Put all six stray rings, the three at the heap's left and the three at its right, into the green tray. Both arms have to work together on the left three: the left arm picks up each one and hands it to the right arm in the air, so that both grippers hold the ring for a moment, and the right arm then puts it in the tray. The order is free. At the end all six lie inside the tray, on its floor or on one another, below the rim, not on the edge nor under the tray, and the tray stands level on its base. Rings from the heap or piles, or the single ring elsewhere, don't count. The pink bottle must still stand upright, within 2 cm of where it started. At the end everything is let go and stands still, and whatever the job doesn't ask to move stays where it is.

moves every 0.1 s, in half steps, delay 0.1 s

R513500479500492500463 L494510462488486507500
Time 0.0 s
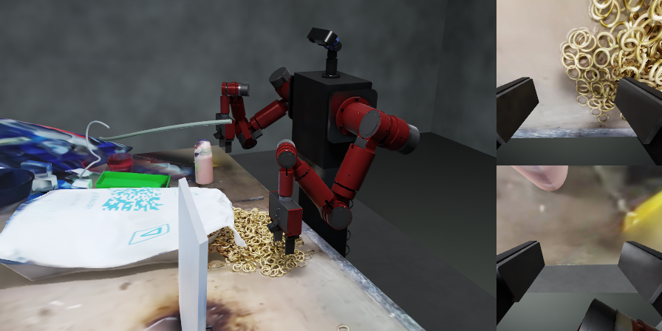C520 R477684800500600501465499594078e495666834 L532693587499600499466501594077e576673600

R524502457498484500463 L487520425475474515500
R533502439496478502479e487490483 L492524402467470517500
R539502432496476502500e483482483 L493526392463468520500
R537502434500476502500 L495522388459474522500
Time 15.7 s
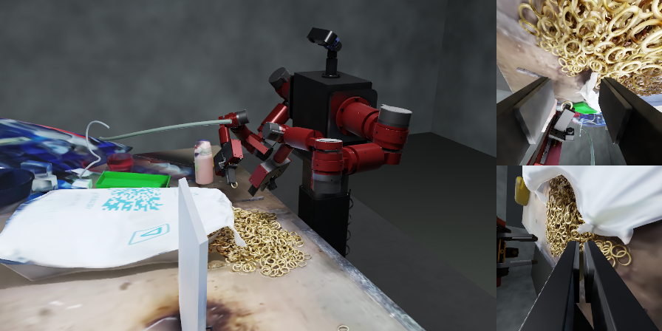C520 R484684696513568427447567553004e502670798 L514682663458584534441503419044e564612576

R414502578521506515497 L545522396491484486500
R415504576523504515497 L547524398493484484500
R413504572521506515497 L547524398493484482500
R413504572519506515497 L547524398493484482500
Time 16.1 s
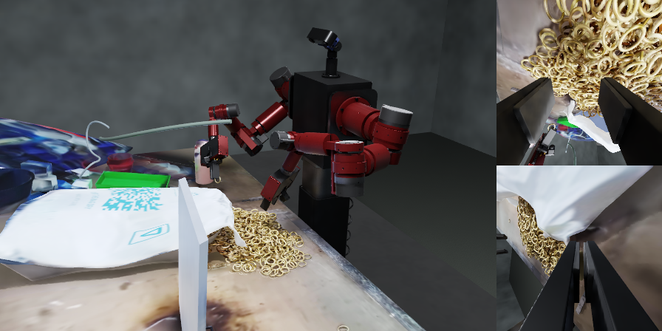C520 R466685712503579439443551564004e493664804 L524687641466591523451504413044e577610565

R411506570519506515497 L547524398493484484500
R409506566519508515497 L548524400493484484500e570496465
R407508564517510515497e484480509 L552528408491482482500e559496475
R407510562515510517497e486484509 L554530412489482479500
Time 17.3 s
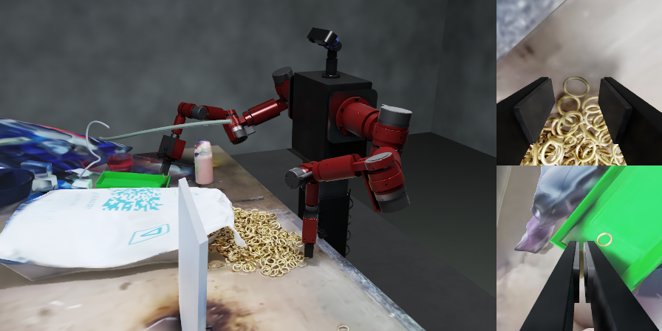C520 R411694744469589468447512584004e483650808 L555710607500600500483500402044e593617556

R480540497 Le506516498
R486542493 Le508520498
R490538492
R492532494
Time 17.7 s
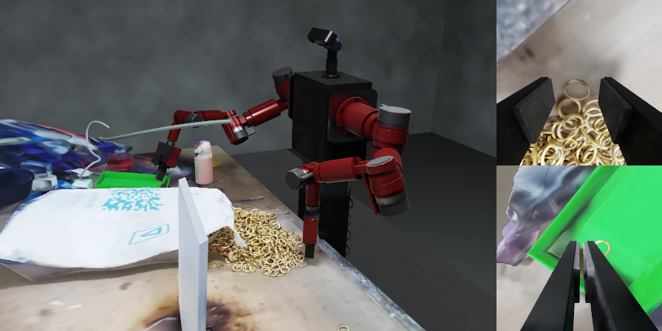C520 R408701743469589468447512584003e483650805 L555710607500600500483500402044e594619556

R496518496e498494500
R500506498e496494506
R498500504
hold
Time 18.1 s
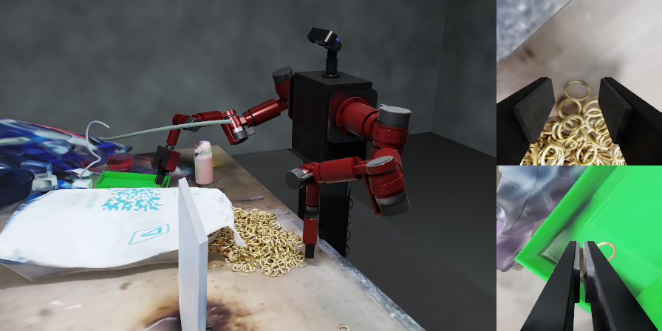C520 R407705742469590468447512584003e483649804 L555710607500600500483500402044e594619556

hold
hold
R500498502500500500522
R500496500500500500522
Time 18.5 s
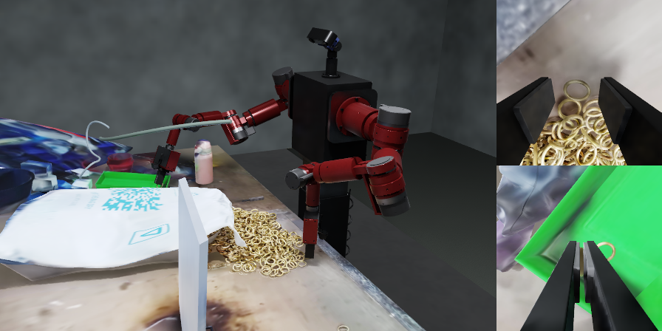C520 R407704742469590468447512584009e483649805 L555710607500600500483500402044e594619556

R504484502500502500511
R508472504
R524464499496514490516
R538460490493526480516
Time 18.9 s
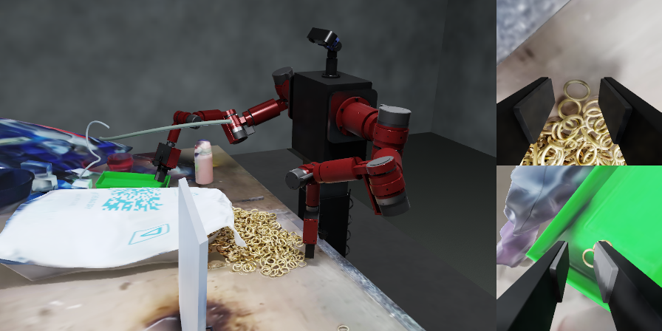C520 R410700743471591469453514587036e482649805 L555710607500600500483500402044e594619556

R557466473485540467500
R572476459482554459500
R578482453484558457500
R582486452486560455500
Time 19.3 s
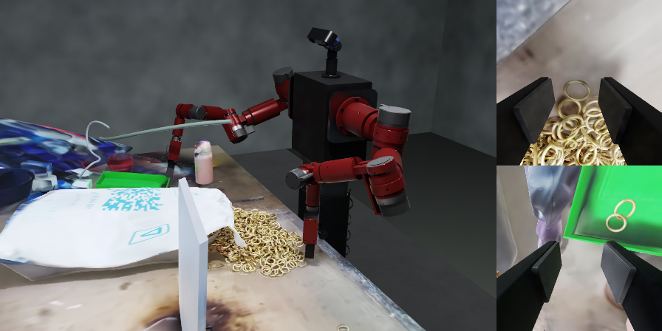C520 R424694736485593467496532595041e483648802 L555710607500600500483500402044e594619556

R586492454492562458500
R588496456496564462500
R590498458500566464500
R592500460504566464500
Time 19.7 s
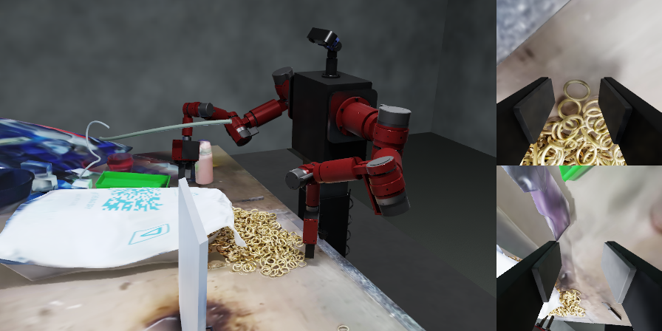C520 R443693727497595468553528580041e487652795 L555710607500600500483500402044e594619556

R594506458505568468500e542532448
R594508456507570472500e553536442
R600512452509572476500
R598516452513572481500
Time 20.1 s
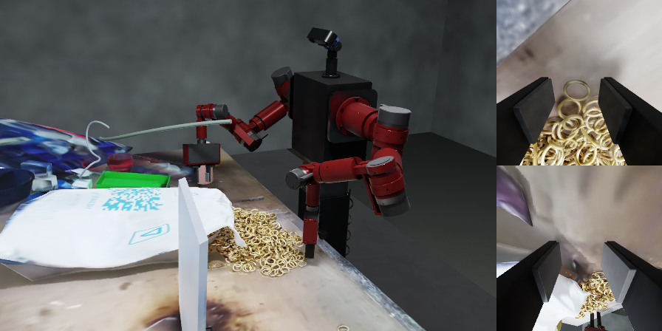C520 R462694719501597474592509538041e496657784 L555710607500600500483500402044e594619556

R596522450519572485500
R594524448525572489500
R586528446524566493500
R579530445524564495500
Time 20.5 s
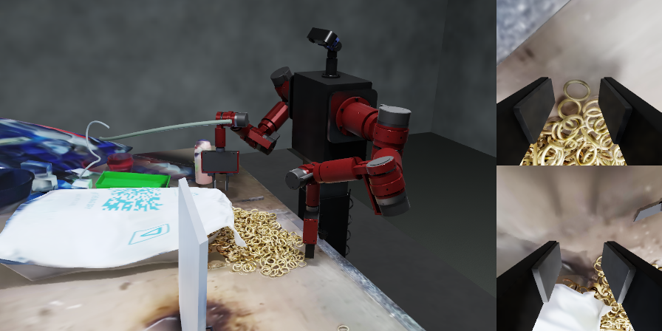C520 R480700708499600491599499483041e508656770 L555710607500600500483500402044e594619556

R556536446518554497500
R534538447510544498500
R516538459504536498500e513458469
R508534464502528500500e509460474
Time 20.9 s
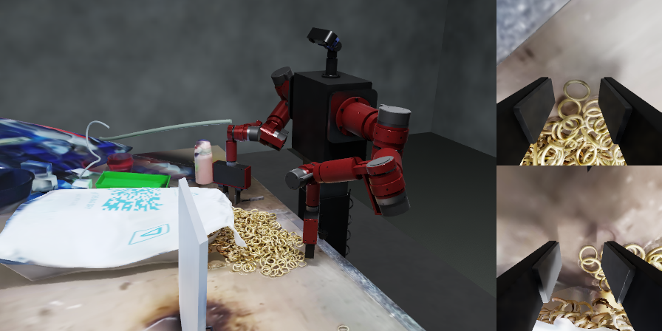C520 R489708697501600499586499449041e516649759 L555710607500600500483500402044e594619556

R497518486502516502500
hold
hold
hold
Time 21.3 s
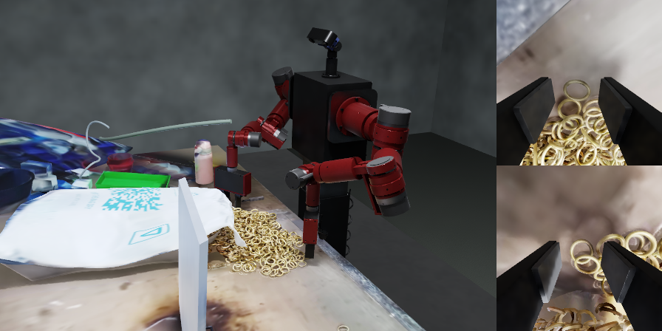C520 R488711696500600500582500443041e517646757 L555710607500600500483500402044e594619556

hold
R498510502 L500512500
R498522504 L500522500
R500520504 L502518500
R500512502 L502512500
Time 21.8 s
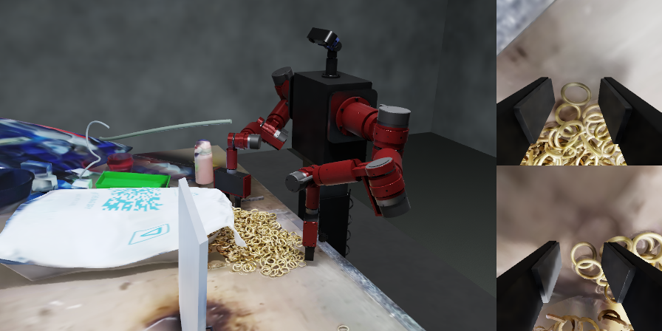C520 R488714696500600500582500443041e517646757 L555713607500600500483500402044e594621557

R500506500 L500508502
R500504500 L500504502e506516500
R500502500500500500482 L500502500500500500479e508518500
R500500498500500500482e490492504 L500502502502500500479
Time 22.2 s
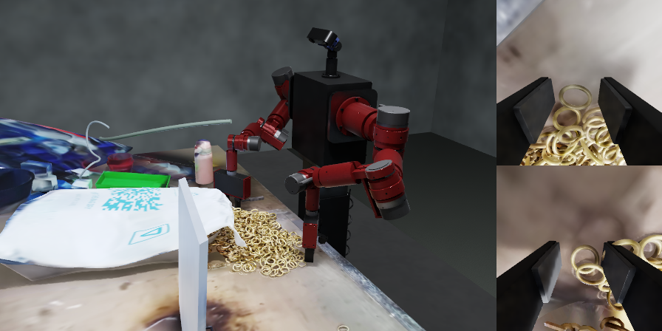C520 R488715696500600500582500443030e517646757 L555714607500600500483499402032e594622557

R500500498500500500493e490492504 L500500500500500500491
R494500504502500502495 L500500500500500500492
R498500500500500500495 L500500502500500500492
R500500498500500500495
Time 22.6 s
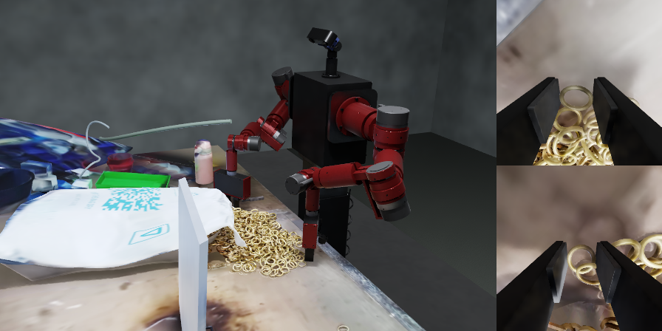C520 R488715696500600500582500443028e517646757 L555714607499600500483500402032e594623557

R500500500500500500505
hold
hold
hold
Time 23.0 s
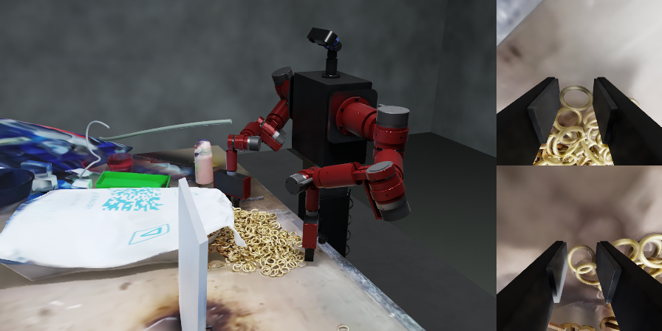C520 R488715696500600500582500443028e516646757 L555714607499600500483500402032e594623557

hold
R502498506 L500488500
R503496514 L498478500500500498490
R503490524 L496462498502502496490
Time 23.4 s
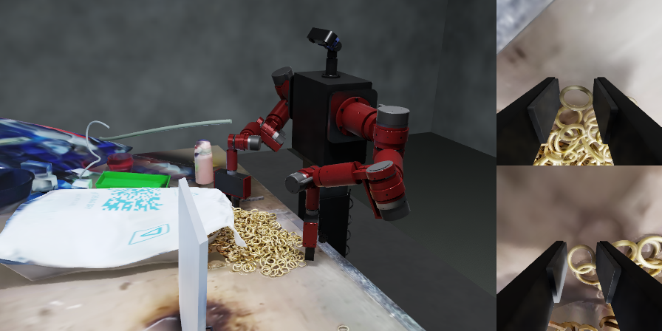C520 R488714697500600500582500443028e515648759 L555712607501600500483500402032e594621557

R503482532 L494450498502504492490
R494468538500498500500 L490436498504504490490
R488458542500494500500 L490428500505506488490
R468452541498482500500e452502538 L480432505502508490490
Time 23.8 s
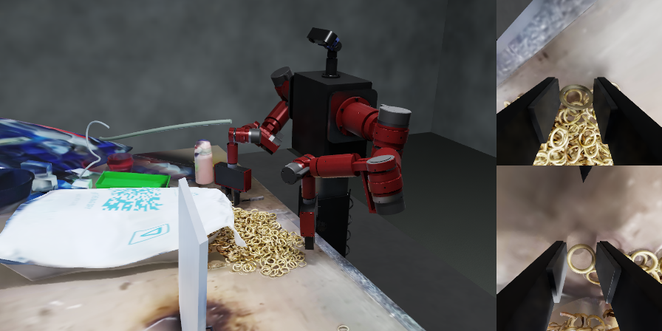C520 R488707705500600500583500445028e509652766 L555699607509600503479505402032e592616557

R450448538496472500500e444488538 L469438513502512494490
R422450537496460504500 L453452526498520500490
R411456530496450504500 L438466535496524506490
R404464532494448506500 L432480551496526508490
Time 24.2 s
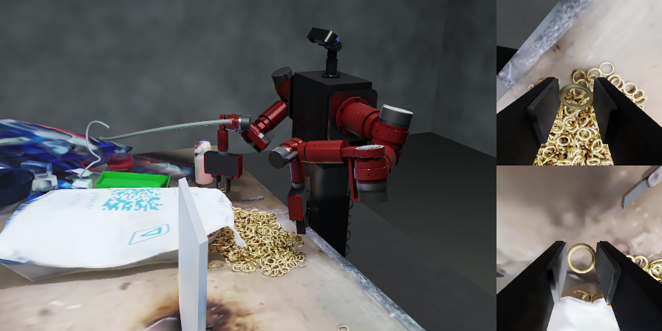C520 R474697712500600497596500473028e499649773 L546689612511599501467504406032e582610562

R404470536492446508500 L429490563494526510490
R406480542492448510500 L435492575496522506490
R406486546489450514500 L440494583498518502490e418458580
R406494552491450516500e474510551 L444496592498516500490e422454591
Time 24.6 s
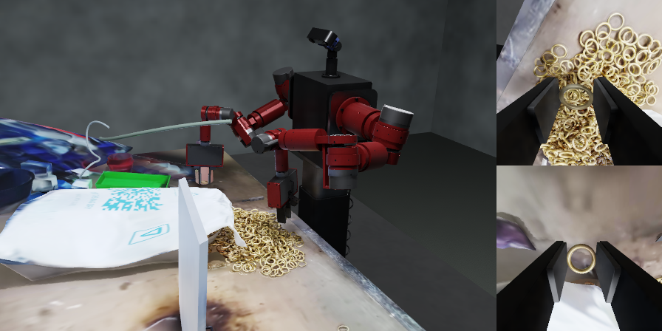C520 R454692720495599489599507515028e490646782 L532688627506600498453501412032e565604576

R407498556495450518500e480510547 L446492592496516500490
R413502556499450520500 L450494596496514500490
R411504562503450524500 L450496598498514498490
R413506566509452524500 L450496598500514498490e453482612
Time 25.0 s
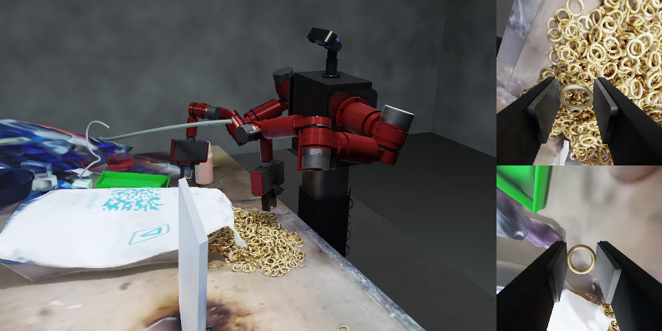C520 R435692731485597483582522552028e485646792 L520686647507600495444500417032e552599596

R415508568515454527500 L450498598498514498490e461484616
R417508570521456525500e493500526 L452496586502512508490
R421510573527456523500e495498516 L458498584511510515490
R435516559525462517500 L465498567523506527490
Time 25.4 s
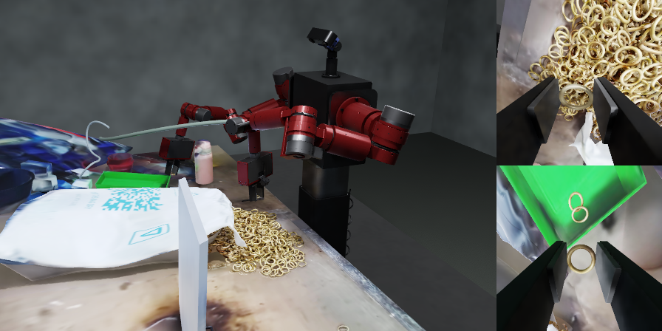C520 R417694746471595490553525581028e483646799 L510685666502600498437500422032e546598610

R441520555523470515500 L469498557532504537490
R456528536516482511500 L476496539538502546490e527476427
R469536523510490506500 L483496531544500552490e533472423
R480542509504494502500 L487494517538500546490
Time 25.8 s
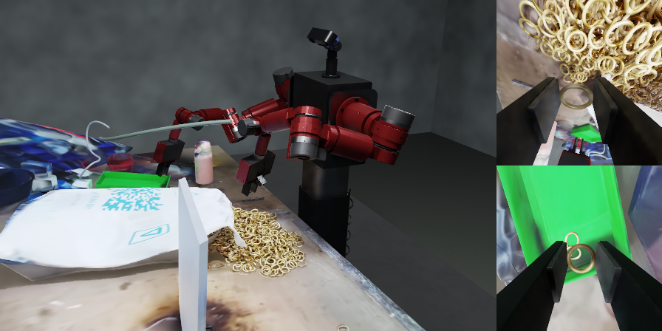C520 R407700754464593496538518591028e482646800 L503685677467590527436500423032e549596602

R486544503 L489496516534502540490
R490538500e511508474 L496500508517502521490
R492534500e511506472 L506502500e502494502
R500520496
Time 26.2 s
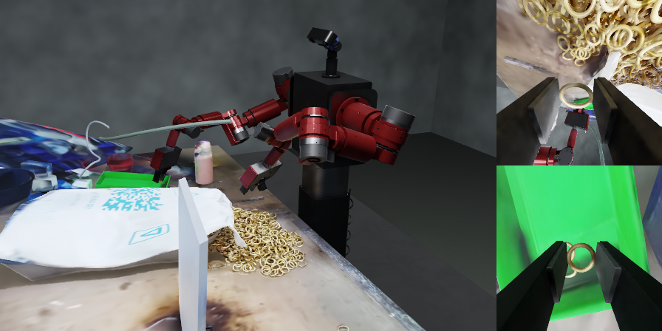C520 R404708754464593496537518591028e484647798 L502685679453579539436500423032e552595595

R502504498
hold
hold
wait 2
R500500500500500500514
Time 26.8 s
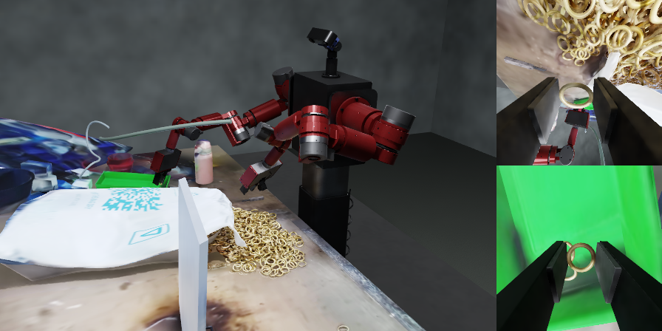C520 R404709754464593496537518591028e484648796 L502685679453579539436500423032e552594596

R500498500500500500514
R502484500500500500506
R506470500
R518454491498498500500
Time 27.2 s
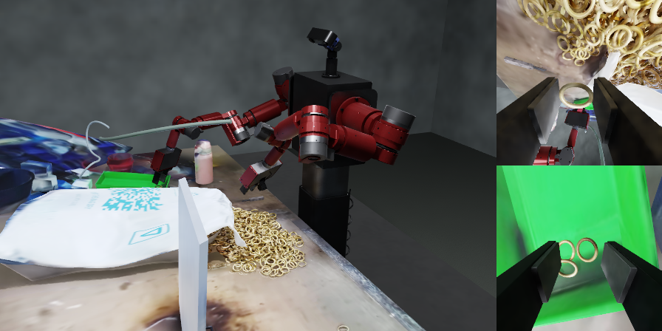C520 R405705754464593497537517591042e484647797 L502685679453579539436500423032e552594596

R529442483498494498500
R550448460494484496478
R567458437490476494478
R581470424486470491492e516526491
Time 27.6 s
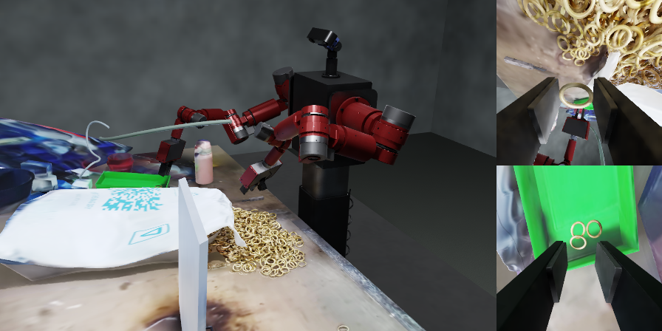C520 R416695746468594489528520594022e484649799 L502685679453579539436500423032e552594596

R592476416482468491500e523534485
R600480412476466495500
R600478414474464497500
R602478418472462499500
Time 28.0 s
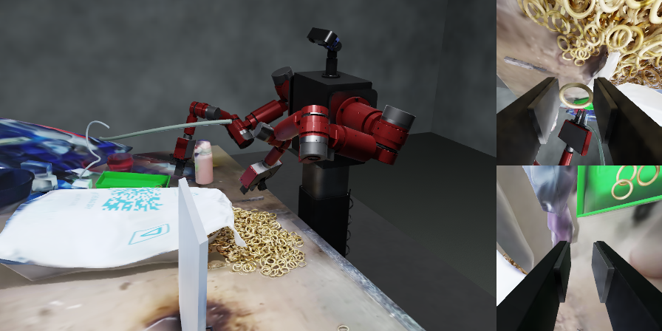C520 R436689728478592467504535594021e488656798 L502685679453579539436500423032e552594596

R604476419468462501500
R606476421468464501500
R606476423468464501500
R605476425468462499500
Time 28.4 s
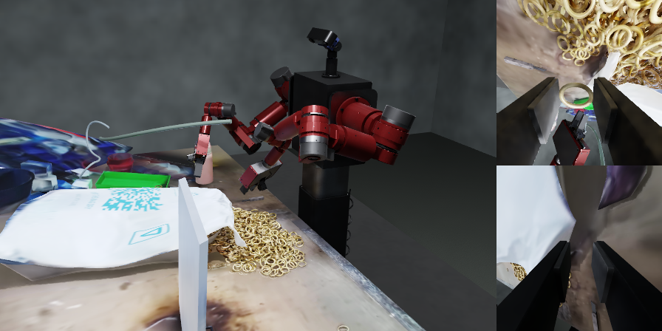C520 R458683710490580441478556580021e495664798 L502685679453579539436500423032e552594596

R605476425468462499500e545536484
R605474425466464500500e547534478
R608472423466464498500
R597484430472468499500
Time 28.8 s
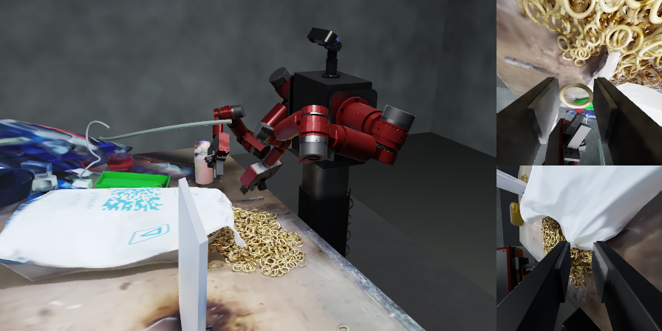C520 R481677693509563423459573554021e504671795 L502685679453579539436500423032e552594596

R589494436478474499500
R570512451486484499500
R552524462494492500500
R537526474
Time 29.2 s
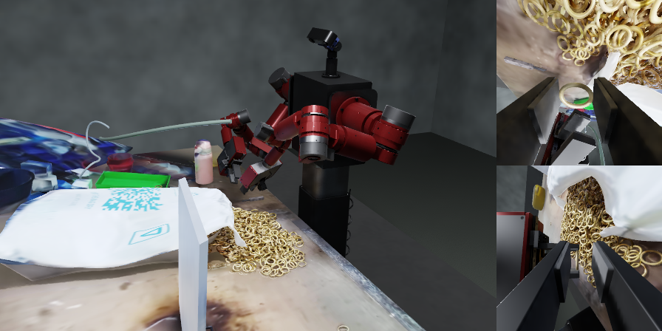C520 R495679682520554418453579540021e510674792 L502685679453579539436500423032e552594596

R527522481
R517516489
R510510492
R506506496500500500479
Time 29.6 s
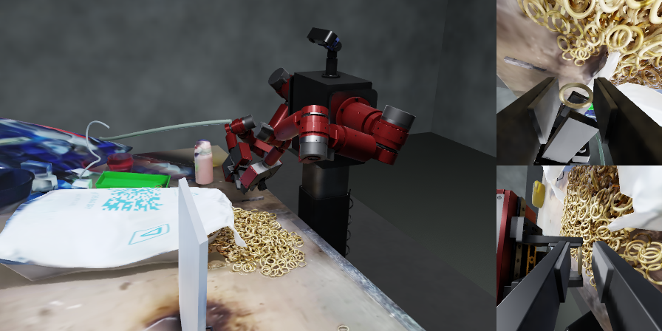C520 R499682679520554418453579540021e514675790 L502685679453579539436500423032e552594596

R504504498500500500479
R502500498500500500495
hold
hold
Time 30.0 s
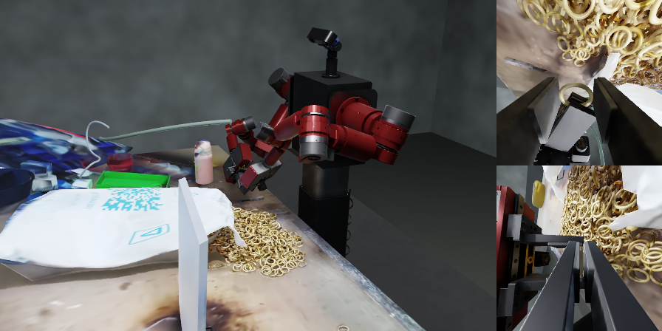C520 R500682679520553418453579540004e514675790 L502685679453579539436500423032e552594596

hold
L500500502500500502514
L500498500500500502513
R496502504 L506492496500500500505
R492502508 L508484490
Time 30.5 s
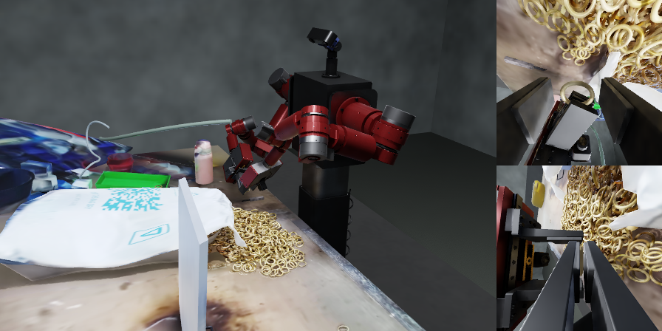C520 R500682679520554418453579540004e513675790 L503684679453579539436500423045e553593595

R469504525506502504497 L519478475498500498500
R450504540512504509497 L528476459
R425506557515506513497 L535486433496496494500
R409508570519506515497 L542498416492494490500
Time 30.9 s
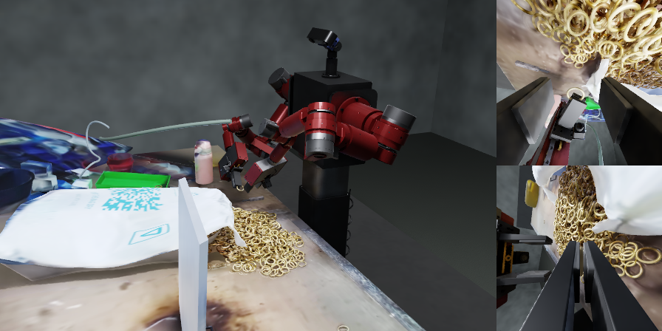C520 R490684687515561422450573547004e508673794 L509680670455581538436501423045e559590587

R403506576521506515497 L542510404490494490500
R401506576521508517497 L545518396491494488500
R401506576519508517497 L547520394491494486500
R402508578519508515497 L547520394491494488500
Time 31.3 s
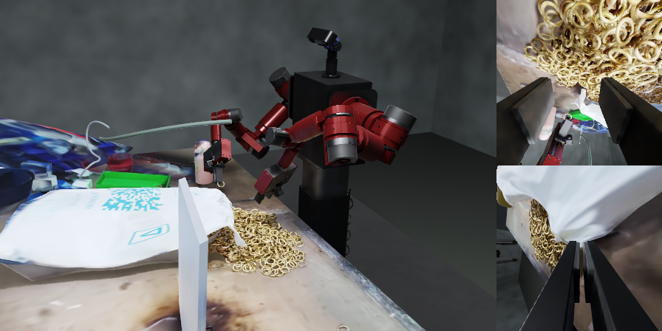C520 R470686704504574432445558560004e499668800 L519684649463588530438501421044e571590574

R400508578521508515497 L547522394493492488500
R401506576521508517497 L549522394493492486500
R403506576521508517497 L549522394491494486500e576514451
R405506576521508515497 L547520394491494488500e576516459
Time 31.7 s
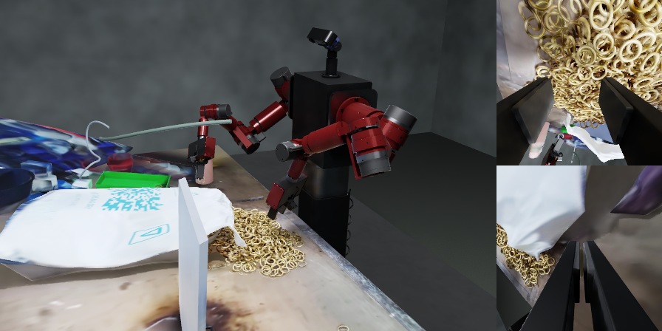C520 R449688720492583445443541571004e491662805 L530689627472593523441502419044e586595562

R405506576521508515497 L547522396489492487500
R407506574519508515497 L547526398489492485500
R409506572519508515497 L546536408485492479500
R411506572519508515497 L546546416483488475500
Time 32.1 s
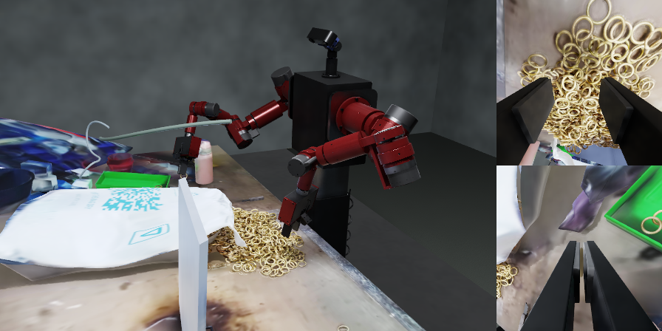C520 R429690736479589459443523579004e486655809 L541695606484598513445502416044e596598556

R415508568519508513497 L541558436483492477500
R421510565517508513497 L536566454483492477500
R438518547514506511497 L529558473487496483500
R451528532510504506497 L521546485492500492500
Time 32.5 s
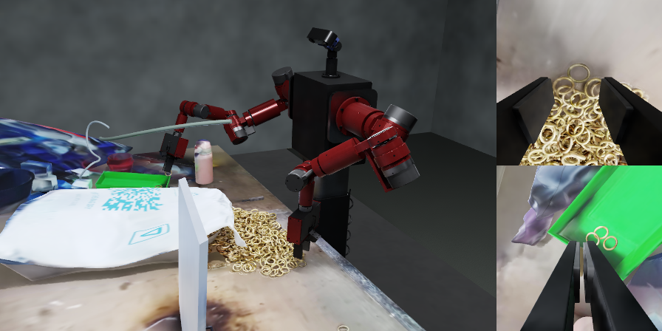C520 R413693748469591472446508584003e483651810 L548707596498600501450500414044e593600557

R467536513506502502497 L510526492
R482542499 L504508496
R488540495e500496496
R492536496e498496498 Le508512496
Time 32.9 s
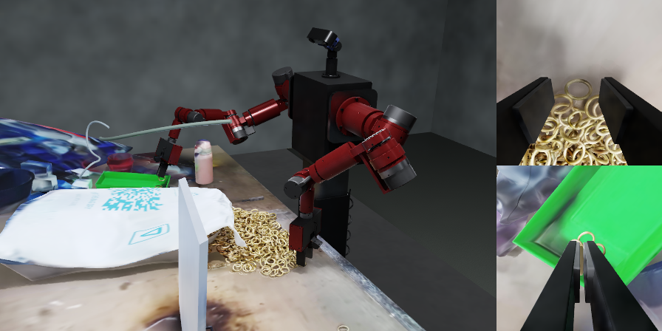C520 R408701749468591474447506584003e483650808 L549710595500600501450501414044e591601558

R494518502 Le506512496
R500506500
hold
hold
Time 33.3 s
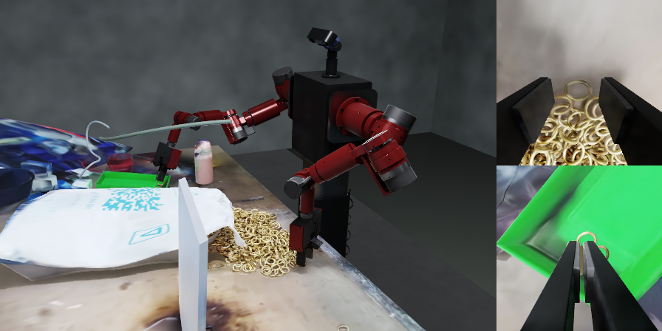C520 R407703749468591474447505585003e482650808 L550711595500600500450500413044e591602557

hold
hold
hold
hold
